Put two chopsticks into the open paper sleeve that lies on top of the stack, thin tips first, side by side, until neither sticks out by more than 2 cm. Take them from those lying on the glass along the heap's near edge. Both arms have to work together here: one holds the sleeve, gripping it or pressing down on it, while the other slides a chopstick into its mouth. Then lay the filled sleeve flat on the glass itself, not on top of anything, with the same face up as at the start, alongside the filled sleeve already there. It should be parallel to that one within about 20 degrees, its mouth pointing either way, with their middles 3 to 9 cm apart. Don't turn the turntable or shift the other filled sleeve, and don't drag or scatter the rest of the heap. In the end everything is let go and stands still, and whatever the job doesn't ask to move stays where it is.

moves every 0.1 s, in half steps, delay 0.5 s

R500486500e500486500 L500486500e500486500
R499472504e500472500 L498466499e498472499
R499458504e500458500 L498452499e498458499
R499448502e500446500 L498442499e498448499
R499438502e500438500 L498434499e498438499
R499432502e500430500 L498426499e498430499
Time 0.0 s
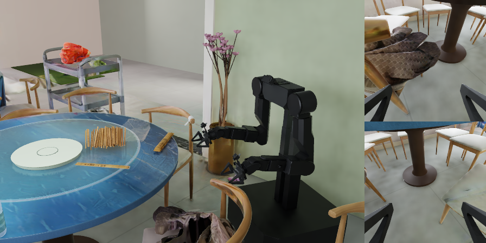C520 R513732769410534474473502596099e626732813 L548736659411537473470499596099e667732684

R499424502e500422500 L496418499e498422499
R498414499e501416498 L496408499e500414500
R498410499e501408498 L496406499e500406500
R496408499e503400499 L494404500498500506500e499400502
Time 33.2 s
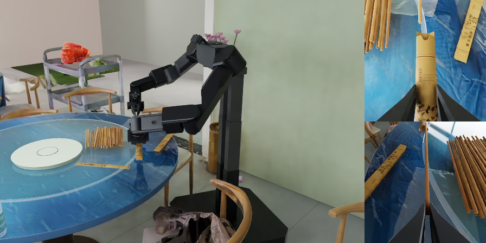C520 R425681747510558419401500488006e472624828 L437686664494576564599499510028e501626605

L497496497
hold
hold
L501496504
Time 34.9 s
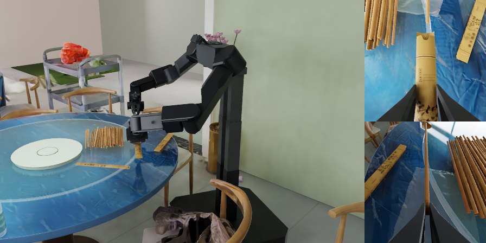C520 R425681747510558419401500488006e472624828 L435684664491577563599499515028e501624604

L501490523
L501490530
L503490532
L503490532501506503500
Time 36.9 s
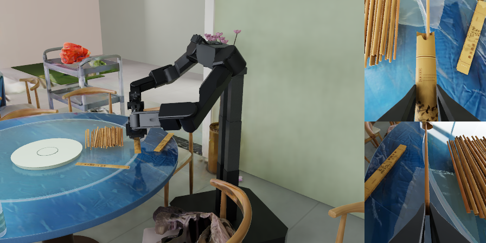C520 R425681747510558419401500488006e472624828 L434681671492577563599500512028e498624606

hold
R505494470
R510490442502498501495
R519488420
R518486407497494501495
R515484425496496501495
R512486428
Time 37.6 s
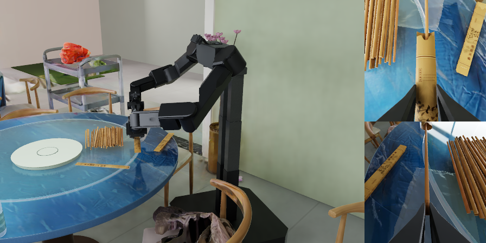C520 R425681746509559420401501489006e471625827 L434681672492577563599500512028e498624606

R511490424
R513486410496496501495
R516486409496494501495
R513486412496496501495
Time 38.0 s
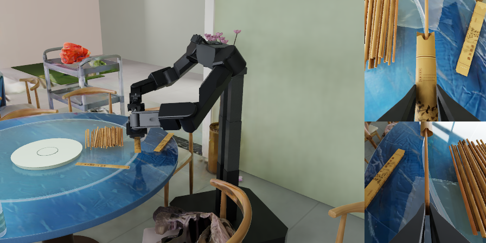C520 R428680733510561421401501488006e469629823 L434681672492577563599500512028e498624606

R515486412
R516486413
R515486410
R510486434
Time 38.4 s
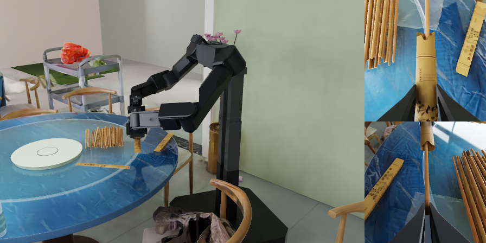C520 R429681720510561422401501488006e467634816 L434681672492577563599500512028e498624606

R509486444
R505490449
R502488459496498501514
R503490476496498499509
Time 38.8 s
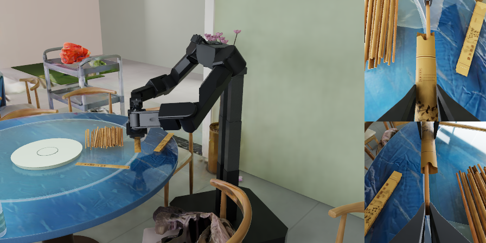C520 R431681705510561422401500488006e464638808 L434681672493577563599500512028e498624606

R495494494500500500507
R495494496
R495494494e502504492
R495494494e502504492
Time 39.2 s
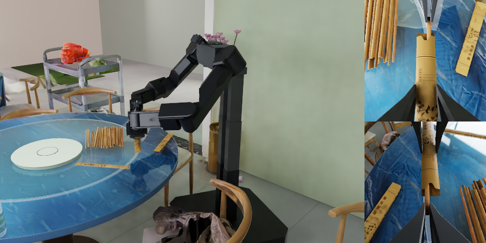C520 R433680697511560421401501487007e462641802 L434681672493577564599500512028e498624606

R490474497
R489460509
R475468534
R463484558496500505500
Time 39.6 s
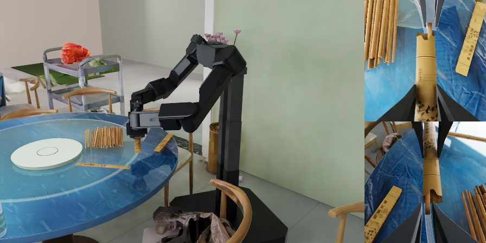C520 R434680697512561421401500486015e462642801 L434681672492577564599500512028e498624606

R453506576
R460514555506504502500
R461510551
R461508557
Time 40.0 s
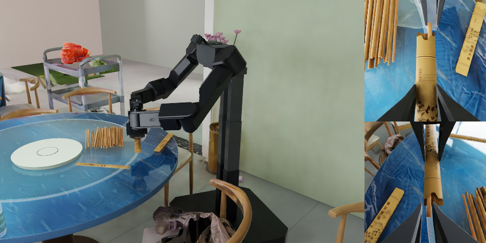C520 R433676697513559420401502485015e462641802 L434681672492577564599500512028e498624606

R450514574
R457510558503504503500
R460508555
R463508560
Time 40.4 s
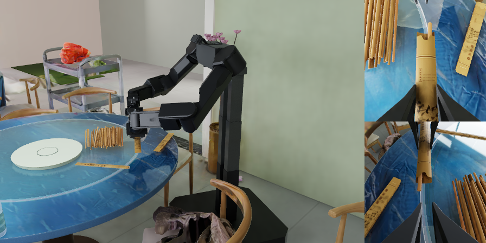C520 R428677707514558420401502484015e461636807 L434681672492577564599500512028e498624606

R451512575
R459506556504506501500
R461506553502504501505
R465508558502500501505
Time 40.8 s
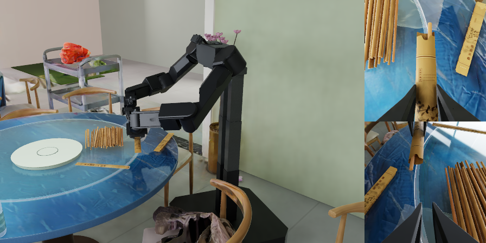C520 R422679717514558419401500483015e461633810 L434681672492577564599500512028e498624606

R451512571
R462504553
R469508547
R477512541500500500500
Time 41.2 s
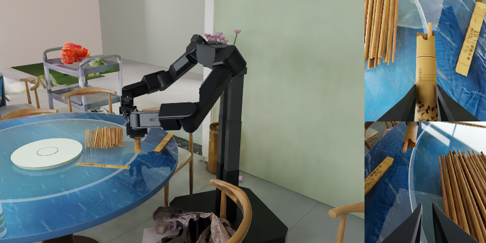C520 R417682727515558420402500482016e460630812 L434681672492577564599500512028e498624606

R474516542e479468500
R480516538e479466500
R487516536506500500500
R492520525
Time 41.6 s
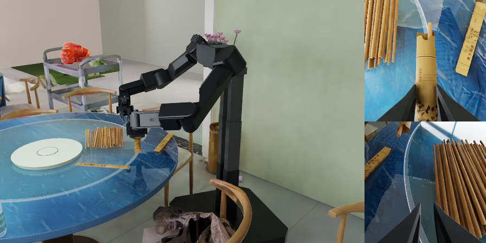C520 R411684736513557419401500484018e458627812 L434681672492577564599500512028e498624606

R498522512
R501520504
R501518503
R503518499
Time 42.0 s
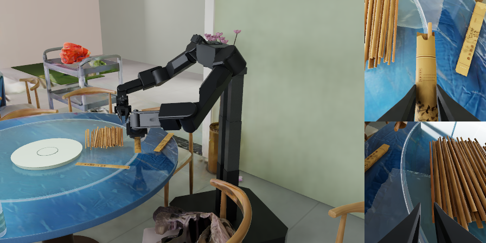C520 R406686742513557419401500484018e455623812 L434681672492577564599500512028e498624606

R503520497
R503516497
R503508499
R502504501
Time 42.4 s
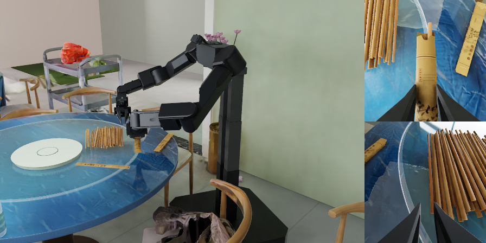C520 R406689744512558419401500485018e454623811 L434681672492577564599500512028e498624606

hold
hold
R502504501
hold
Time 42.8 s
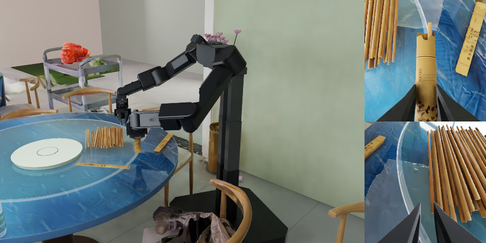C520 R406691743512558419401500485018e454623810 L434681672492577564599500512028e498624606

hold
hold
hold
hold
R502504494
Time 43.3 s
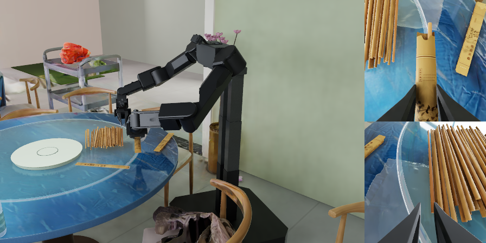C520 R406691744513558420401500485018e454624810 L434681672492577564599500512028e498624606

R503508490
R505506491
R505510497
R504514501
R504518499
R505516497
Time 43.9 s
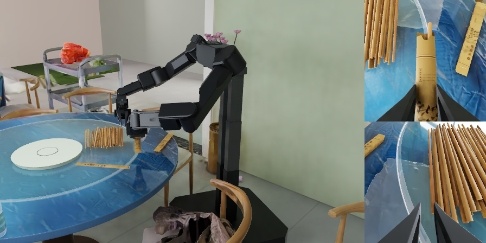C520 R406692743513558420401500484018e454624809 L434681672492577564599500512028e498624606

R504510499
R504506501
R505506504
R506504502
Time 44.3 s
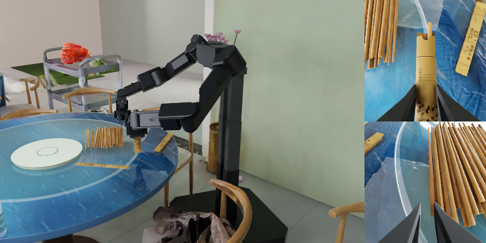C520 R406694742513559420401500484018e453625808 L434681672492577564599500512028e498624606

R506504502
R504502501
hold
hold
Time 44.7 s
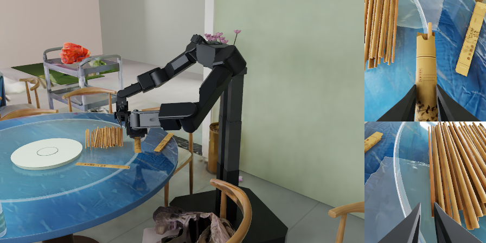C520 R406695742513558420401500484018e453625808 L434681672492577564599500512028e498624606

R507502504
R512502508
R516502509
R522504511
R523504513
R522504515
R517494514
R513482512
R503480509
R494480506
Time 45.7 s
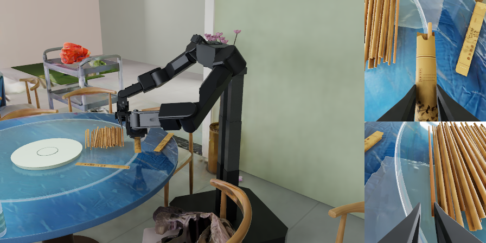C520 R408695742512558420401498484019e454625809 L434681672492577564599500512028e498624606

R483478501
R480478502
R480480504
R487482502
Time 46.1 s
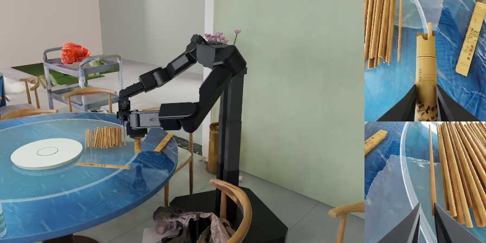C520 R410695744513560421401501484019e456625811 L434681672492577564599500512028e498624606

R491488501
R491488501
R491488501
R491488503
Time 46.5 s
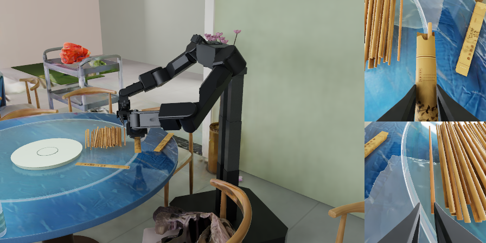C520 R409693744513559420401501484019e456625811 L434681672492577564599500512028e498624606

R491488501
R494490500
R498494499
R498496499
R500496500
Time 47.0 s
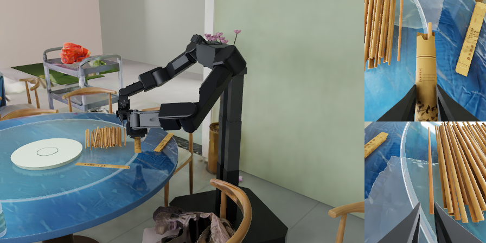C520 R409693744513559420401501484019e455625811 L434681672492577564599500512028e498624606

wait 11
R498504499
R496510499
R497518501503502499500
R497518501
R502520494
R505522489
